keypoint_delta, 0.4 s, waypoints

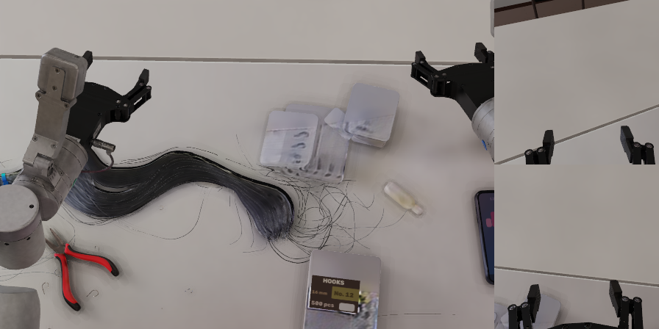R 257 845 392, -15 59 80, 99 2 16, 71. L -170 861 381, 30 38 88, 95 0 -32, 71. Camera 1036, 0 96 29, 100 0 0

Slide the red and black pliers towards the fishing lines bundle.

L456486497535551413566550469
